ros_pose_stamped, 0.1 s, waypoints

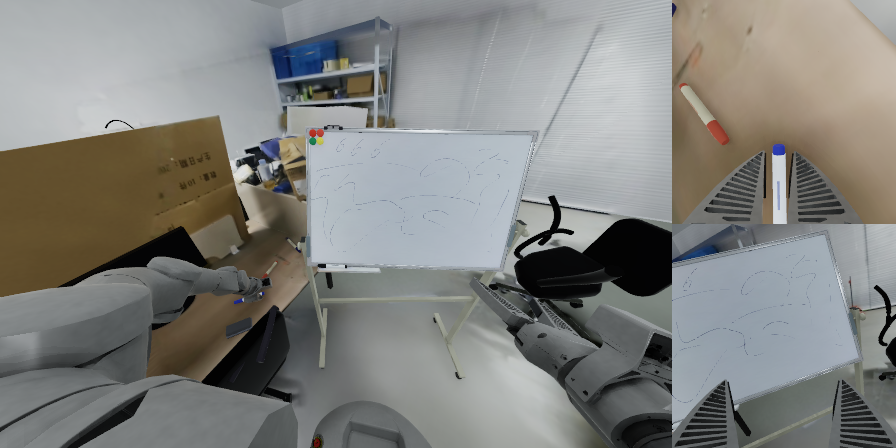R 364 -245 278, 94 3 -34, -8 -95 -30, 119. L 554 595 -154, 43 23 -87, -77 -41 -49, 29. Base. Head 12 36. Camera 49 37 674, 79 20 -58, 19 -98 -8
right_pose: {position: {x: 0.3638, y: -0.2453, z: 0.2785}, orientation: {x: -0.809, y: 0.118, z: -0.567, w: 0.101}}
right_gripper: {position: 0.1187}
left_pose: {position: {x: 0.5542, y: 0.5954, z: -0.1540}, orientation: {x: -0.830, y: 0.497, z: -0.130, w: 0.218}}
left_gripper: {position: 0.0287}
base: {forward: 0.0000, left: 0.0000, turn_left: 0.000}
head: {pan: 0.204, tilt: 0.627}

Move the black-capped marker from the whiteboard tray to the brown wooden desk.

right_pose: {position: {x: 0.3636, y: -0.2454, z: 0.2785}, orientation: {x: -0.809, y: 0.118, z: -0.567, w: 0.101}}
left_pose: {position: {x: 0.5541, y: 0.5971, z: -0.1536}, orientation: {x: -0.830, y: 0.497, z: -0.126, w: 0.220}}
left_gripper: {position: 0.0319}
base: {forward: -0.0010, left: 0.0003, turn_left: -0.001}
